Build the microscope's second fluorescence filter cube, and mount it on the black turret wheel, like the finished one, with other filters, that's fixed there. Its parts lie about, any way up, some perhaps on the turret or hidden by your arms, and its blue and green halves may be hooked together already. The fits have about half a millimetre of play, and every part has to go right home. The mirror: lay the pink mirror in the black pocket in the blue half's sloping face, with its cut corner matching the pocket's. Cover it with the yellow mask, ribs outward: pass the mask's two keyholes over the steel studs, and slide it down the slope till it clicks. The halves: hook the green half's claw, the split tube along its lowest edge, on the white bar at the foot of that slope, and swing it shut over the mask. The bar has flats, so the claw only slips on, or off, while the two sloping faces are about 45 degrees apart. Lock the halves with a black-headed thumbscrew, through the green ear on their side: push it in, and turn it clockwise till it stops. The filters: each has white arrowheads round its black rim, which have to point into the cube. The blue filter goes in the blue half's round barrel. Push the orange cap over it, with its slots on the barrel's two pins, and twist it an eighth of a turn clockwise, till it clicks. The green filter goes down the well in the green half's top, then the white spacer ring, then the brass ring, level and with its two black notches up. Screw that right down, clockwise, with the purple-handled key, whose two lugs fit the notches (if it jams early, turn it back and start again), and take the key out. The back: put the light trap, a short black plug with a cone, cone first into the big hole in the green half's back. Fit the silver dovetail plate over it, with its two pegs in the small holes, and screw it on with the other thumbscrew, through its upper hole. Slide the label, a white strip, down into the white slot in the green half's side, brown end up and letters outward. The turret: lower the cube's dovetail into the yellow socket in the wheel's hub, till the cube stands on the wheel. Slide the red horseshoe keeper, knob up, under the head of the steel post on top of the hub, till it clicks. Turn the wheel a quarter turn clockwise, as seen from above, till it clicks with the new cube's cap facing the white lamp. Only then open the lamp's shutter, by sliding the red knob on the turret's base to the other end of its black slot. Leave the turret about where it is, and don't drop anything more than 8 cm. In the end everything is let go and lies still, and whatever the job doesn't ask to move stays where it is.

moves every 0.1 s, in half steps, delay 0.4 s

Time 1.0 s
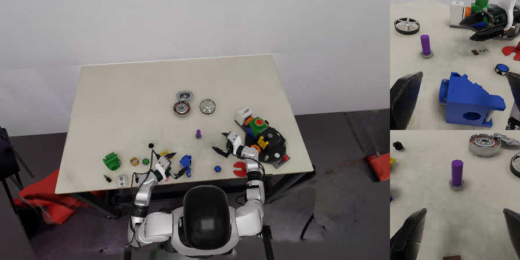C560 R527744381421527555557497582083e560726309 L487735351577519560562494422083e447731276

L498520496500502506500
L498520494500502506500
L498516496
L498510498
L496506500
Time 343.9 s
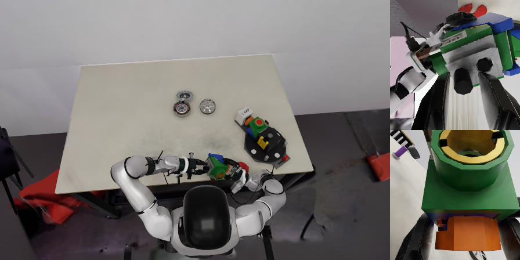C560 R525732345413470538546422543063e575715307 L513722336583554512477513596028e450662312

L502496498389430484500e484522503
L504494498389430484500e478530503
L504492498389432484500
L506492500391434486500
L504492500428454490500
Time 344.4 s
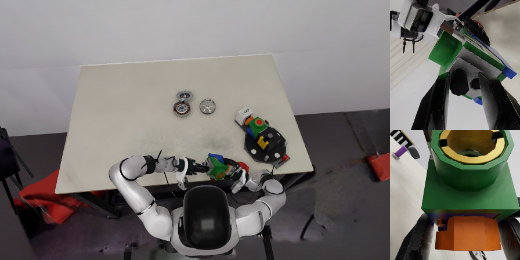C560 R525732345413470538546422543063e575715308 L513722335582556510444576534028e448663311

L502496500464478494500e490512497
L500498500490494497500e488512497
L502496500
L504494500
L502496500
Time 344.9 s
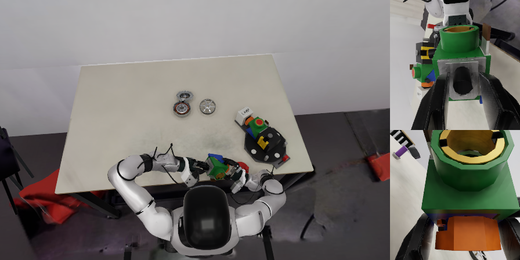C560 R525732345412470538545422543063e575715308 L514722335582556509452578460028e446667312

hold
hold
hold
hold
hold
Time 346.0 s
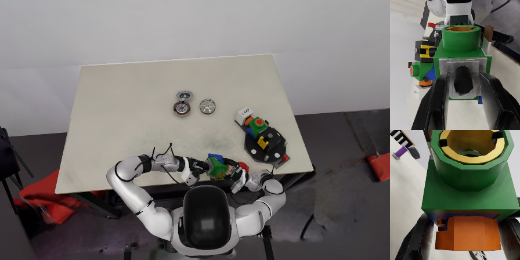C560 R525732345412470538545422543063e575715308 L514721335583555508453578458028e445668311

L500500502500500502491
L498502500500500500491
L500500500500500500491
L500500500500500500492
L500502500500500500495
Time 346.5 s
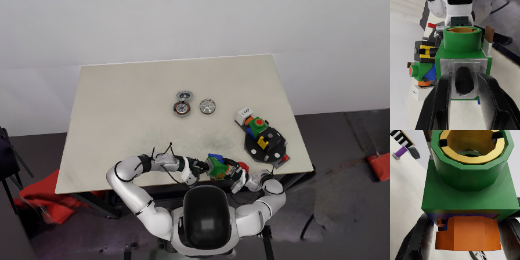C560 R525732345412470538545422543063e575715308 L514721335583555508453577457021e445667311

L498502500500500500495
L502502500500500500506
L504504500
L504504502538524504500
L502502502576546508500e492512500
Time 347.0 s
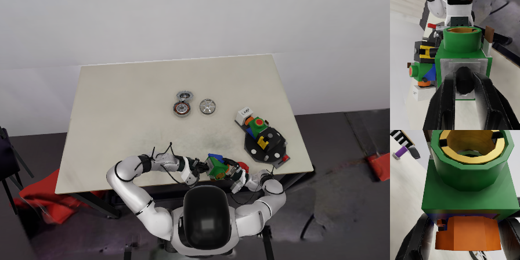C560 R525732345412470538545422543063e575715307 L514721335583555508453577457016e445668311

L500502502604564512500e488512495
L502500500612570512500
L502500500613572514500
L502500500613572514500
L500500500614572512500
L500500500614572512500e482520493
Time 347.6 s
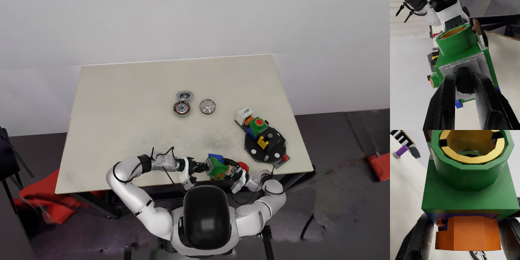C560 R526732345412470538545422543063e575715307 L514721335583555509445582514017e444669311

L500500500614572512500e482522495
L502500500616572512500
R502496500 L504496502618572512500
L502496500616572512500
L500496500576546508500
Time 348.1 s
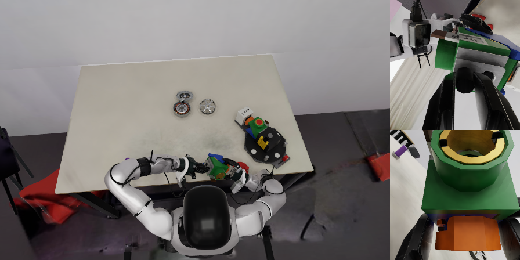C560 R525733345412471538545421542063e575715307 L514722335583554509469533589017e443669310

L492504498534522504500
R494506498 L490508497
L496506502
L496504504
L498502504
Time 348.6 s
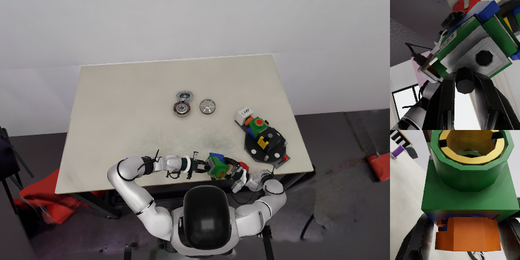C560 R525732345413469538546422543063e575714307 L514721335584553510509467594017e447665311

L498502502
hold
hold
hold
hold
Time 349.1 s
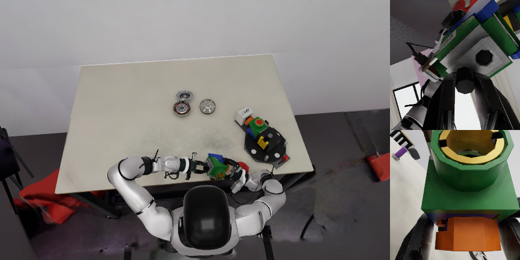C560 R525732345413469538546422543063e575715308 L514721335584553510510466594017e447665311

L498502502500498500514
L498502502500498500513
L502498498500500498509
L504494494
L504496496
L504496496
L504498496
hold
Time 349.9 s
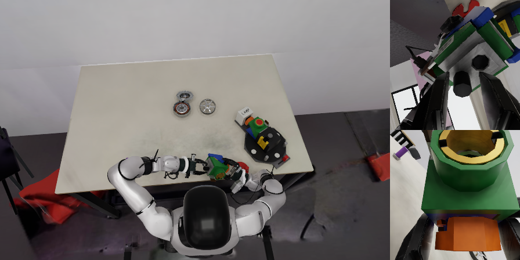C560 R525732345412470537545422543063e575715308 L513722336583554512509466594030e447665311

hold
hold
hold
R512496499496514508490
R522494497491526514490
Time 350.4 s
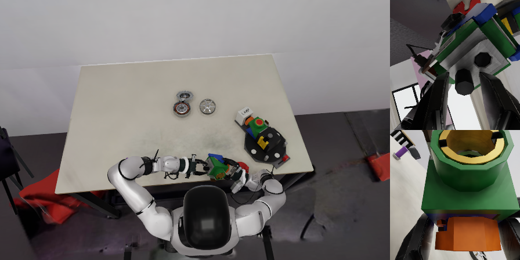C560 R525732345412470537545422543063e575715307 L514722336584553511509466594030e447665311

R531482482493538518490
R532470470501540518490
R535460454509538517490
R529454443517534517490
R518462455515524511490
R518462457515522513490
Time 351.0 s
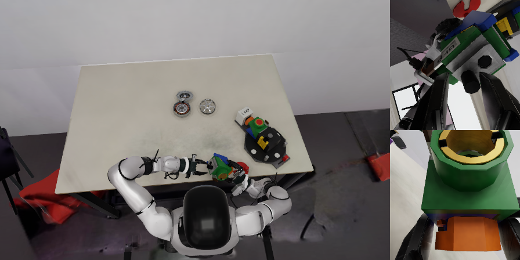C560 R532731342424467556559428536063e580713299 L514722335584553511509466594030e447665311

R528458459515526517490
R538454466511530525490e509496446
R535450482508530529490e505500450
R534446504504528530490
R535444518502528532490
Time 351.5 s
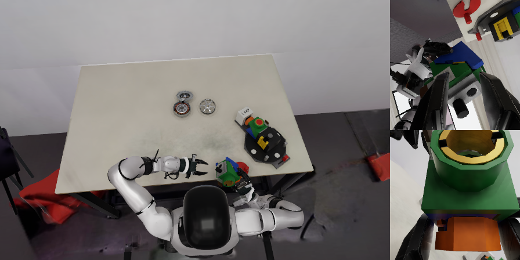C560 R539724334442455568572432516063e586709288 L514722335584553511509466594030e447665311

R535452528494528532490
R534458534490526534490e499504478
R530462540486526531490e497508478
R528462544486524531490
R524462545486522529490
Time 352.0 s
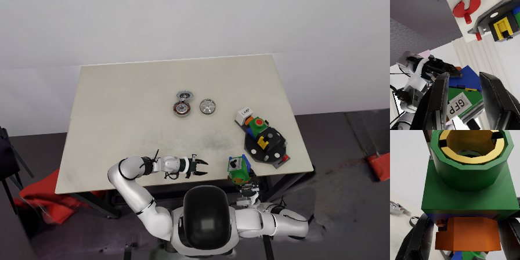C560 R548714333472444578586449495063e587708281 L514722335584553511509466594030e447665312

R520474543484522531490
R518484539482522531490e490526499
R512488535482520529490e486532499
R512492533481520527490
R508494532483518525490
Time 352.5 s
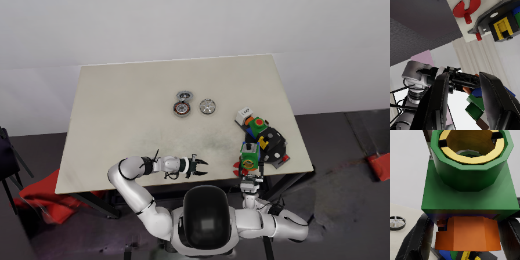C560 R558707345508452587593473476063e586710280 L514722335584553511509466594030e447665311

R506500530481518525490
R507506526481520525490
R503510524479520523490e467546524
R503512524479520523490e459550526
R505514522479520521490
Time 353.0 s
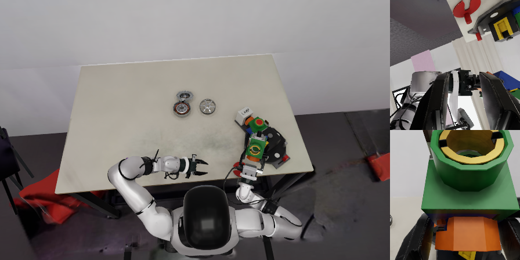C560 R562707352533470590592489463063e583715282 L514722335584553511509466594030e447665311

R507512522481520519490
R507520520479520521490
R507526520477522521490e444534535
R507528520477522521490e432536534
R509528521475522519490
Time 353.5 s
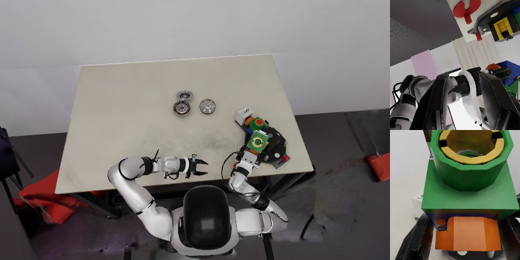C560 R564713358554499584584501446063e574725290 L514722335584553511509466594030e447665311

R515526521475524515490
R515530519475524517490
R517530515477526513490
R519526511481524509490
R514522509484520505490
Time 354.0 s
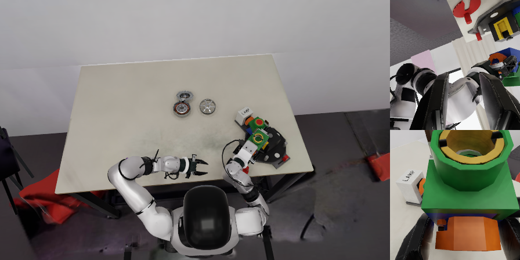C560 R565721362564525573575504434063e562731298 L514722335584553511509466594030e447665312

R510508505492512500490
R506504504496508498490
R504500504498504496490e470498504
R498502508498504500490e462498506
R498500508500502498490
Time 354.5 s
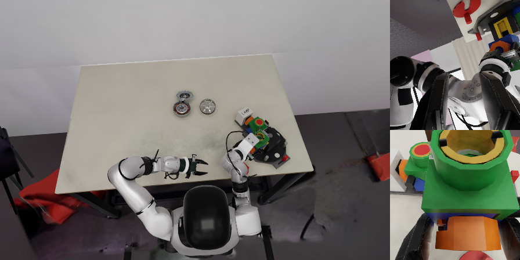C560 R567730365569547555562501421063e547733304 L514722335584553511509466594030e447665312

R501498510500502496490
R497500510500502496490
R493494512e482496505
R493486510506498496490e484498503
R493482510508496494490
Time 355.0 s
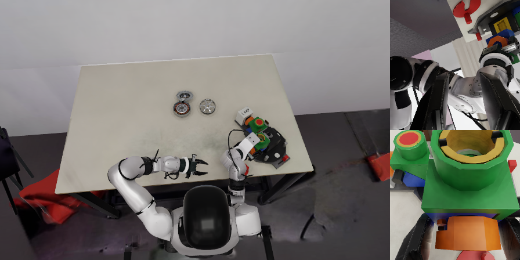C560 R568734365571552548557498418063e542732305 L514722335584553511509466594030e447665312

R495478510508496492490
R493478510508494494490
R491478510508494494490
R491482510506496494490
R494488506504496496490
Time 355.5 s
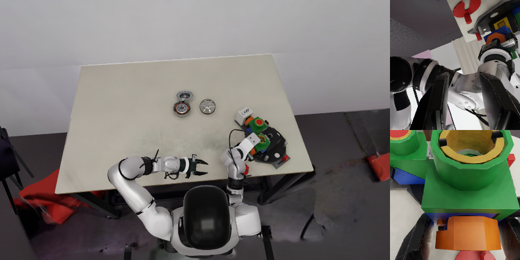C560 R569736365571554545555497416063e540732305 L514722335584553511509466594030e447665312

R496496504
R498500502
hold
hold
hold
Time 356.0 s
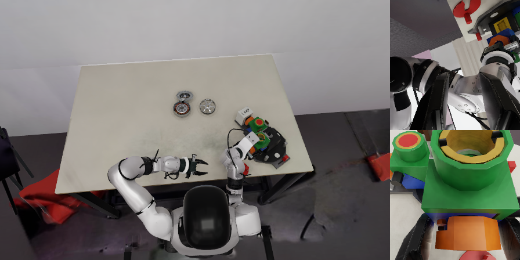C560 R568733366572550548557499418063e540732306 L514722335584553511509466594030e447665311

L490494501
L482490499
L472484498
L466484496
L466478502
L468474506496502500500
L498494528496504500530e495518510
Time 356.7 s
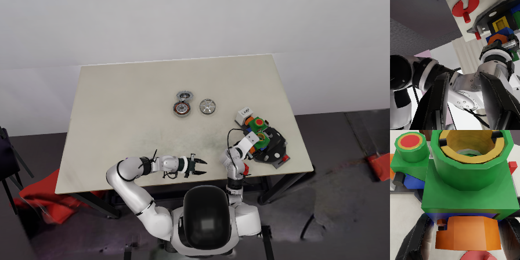C560 R568733366572550549557499418063e540732306 L512720336584553511510465593030e446664309

L529512550496504500530e518530543
L541516550500504500518
L549508555504502498500
L549514559502502496500
L549518555
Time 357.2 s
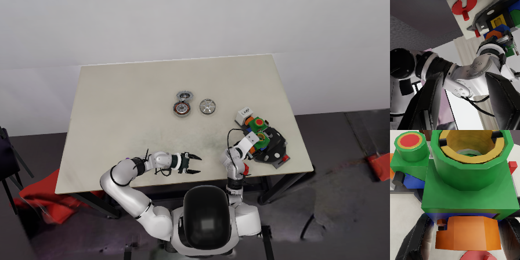C560 R568733366572550549557498418063e540732305 L509719338584554507512469594057e445664308

L549514559502500496500
L551514561502500496500
L547514559502500496500
L541508556504500496500
L533504550
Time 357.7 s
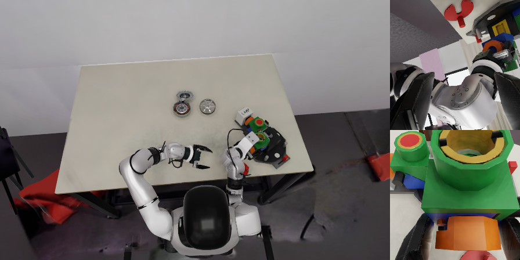C560 R568733366571550549557498418063e540732305 L520724347584555502517469594059e455672320

L528502544
L520500539502498496500
L514498531
L512496529
L509496525
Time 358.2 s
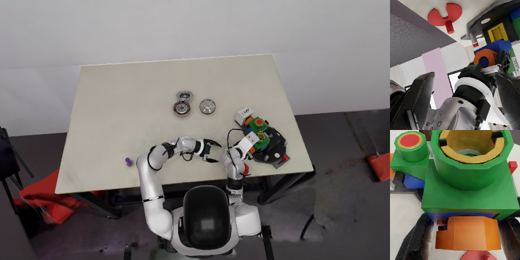C560 R568733366571550549557498418063e540732305 L529729356584554499521469593059e465680325

L509498523
L509498523
L509498523
L505496520502498498500
L501494518
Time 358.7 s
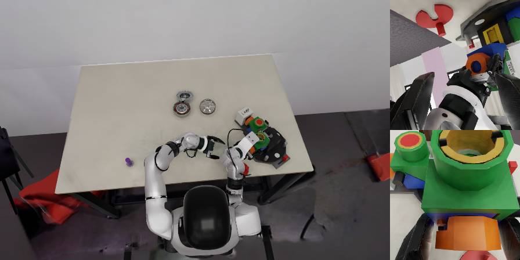C560 R568733366571550549557498418063e540732305 L533731359584554499521469593059e469685327

L499492514
L499492510
L498494508
L498494508
L498494508
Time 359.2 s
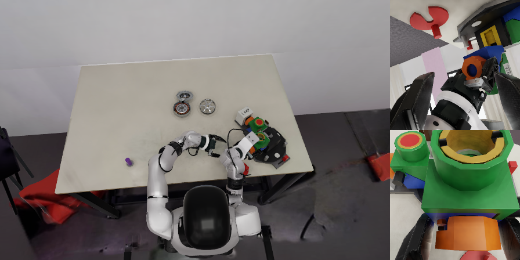C560 R568733366571550549557498418063e540732305 L534731361584554498521469593059e472688327

L498494508
L498496506
L498498504
hold
hold
hold
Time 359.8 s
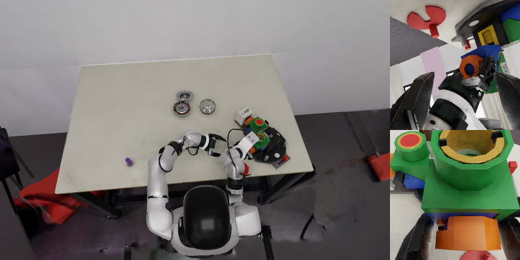C560 R568733366571550549557498418063e540732305 L534731362585553500520469593059e472688327

R504508502
R508516506500500504490
R508514504
R506514504
R504514502
R504512502
R504506500
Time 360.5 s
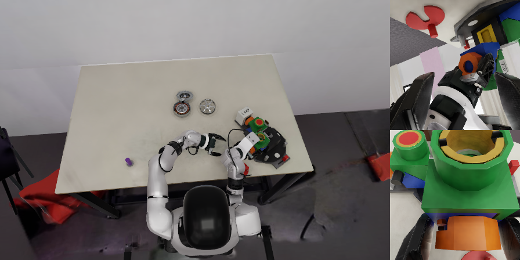C560 R568735367571551549557499418063e541732305 L534731362585553500520468593059e472688327

R502504502
R502504500
R502506500
R502506502
R504506502
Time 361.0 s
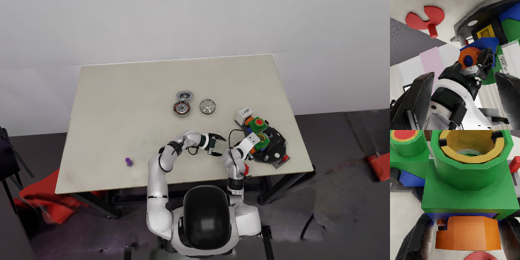C560 R569737367570552549557500418063e541733305 L534731362585553500520468593059e472688327

R506504502
R506502504
R506500502e494498502 Le500498500
R502502500e488500499
R500502498
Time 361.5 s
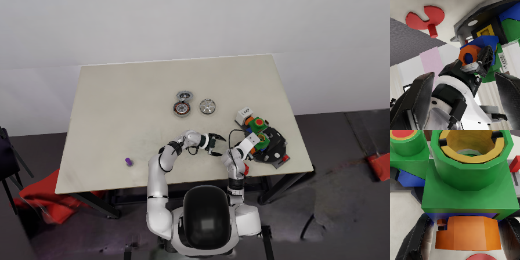C560 R569739368570552549557499418063e541733304 L534731362585553500520468593059e472688327

hold
hold
R502496500
R500496500
hold
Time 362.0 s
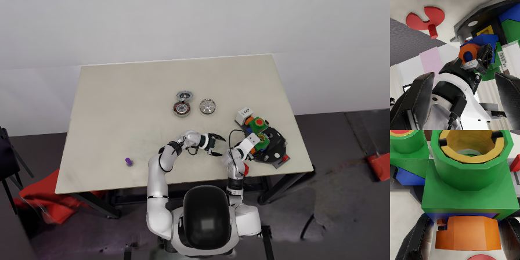C560 R570740368570552548557499418063e540733304 L534731363585553500520469593059e472688327

hold
hold
hold
hold
R500506500
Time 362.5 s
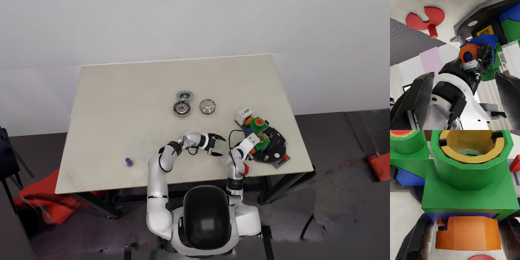C560 R570739368571552548557499418063e540733304 L534731363585553500520468593059e472688327

R500514502
R500528502
R500538500
R500530500
R500526500
R500522502
R500526500
R500522500
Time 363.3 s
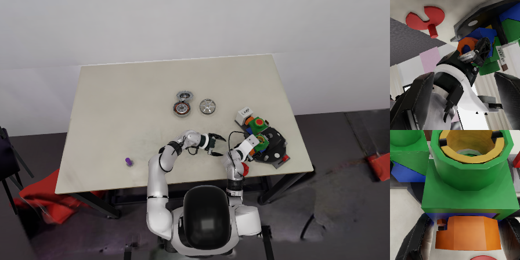C560 R570744368570552548557499418063e540734302 L534731362585553500520468593059e472688327

R500518500
R500514500
R500514500
R500512500e506502496 Le500498500
R500512500
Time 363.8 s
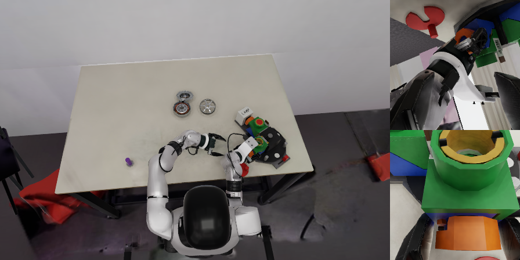C560 R570748368571552548557499418063e540734301 L534731362585553500520468593059e472688327

R500512500
R500514500
R500512500
R500506500
R500506498
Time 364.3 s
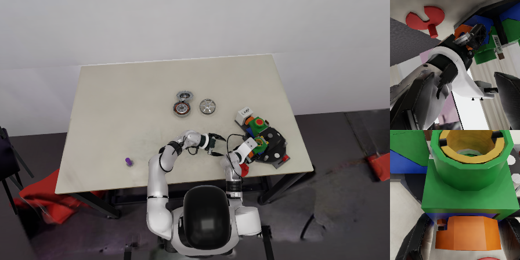C560 R570750368571551548557499418063e541735300 L534731362585553500520468593059e472688327

R500506498
R502506498
R500506498
R500506498
R500506498
R500506498
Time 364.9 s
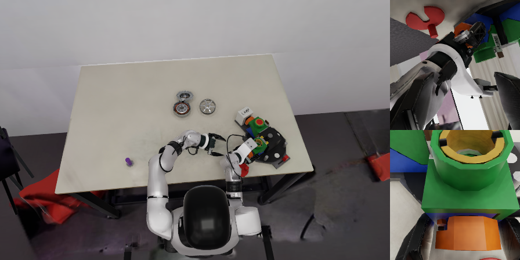C560 R570750368571551549557500418063e541735300 L534731362585553500520468593059e472688327

R500504500
R500504500
R500504498
R500504500
R500504500
R500504500
R500504500500500500515
R500504500500500500515
R500504496498500500511
R500504494
R500502496
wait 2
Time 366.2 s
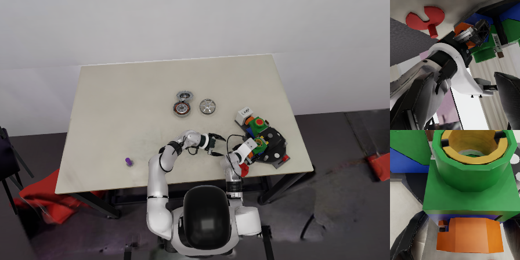C560 R570751369570551550557501418077e541735300 L534731362585553500520468593059e472688327

hold
hold
hold
hold
R494498496
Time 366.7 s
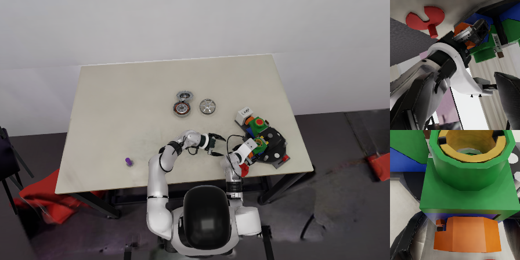C560 R570751368571551549557500418077e541735300 L534731362585553500520468593059e472688327

R488494493
R490494493e498502498 Le500498500
R486490493
R490494495e504502498 Le500498500
R484490493
R488494495e502500498 Le500500500
R483488489
R488492493e504502498 Le500500500
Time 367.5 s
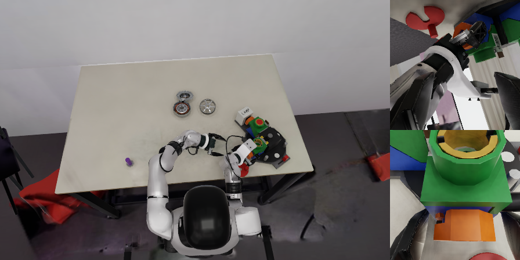C560 R568749367571551549557500418077e541735299 L534731362585553500520468593059e472687327

R485488489
R488494495e500500498 Le500500500
R483488489
R486492493e500500498 Le500500500
R481488489
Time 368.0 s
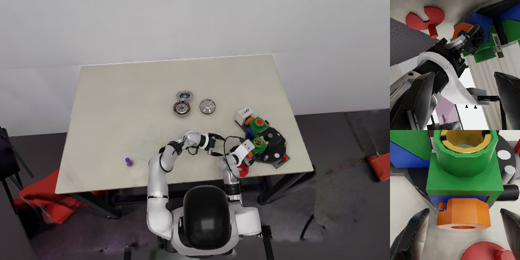C560 R566747365571551549557499418077e541735298 L534731362585553500520468593059e472687327

R486494493e506500498 Le500500500
R481488487
R486492491e504500500 Le500500500
R479488487
R505502480498488502500
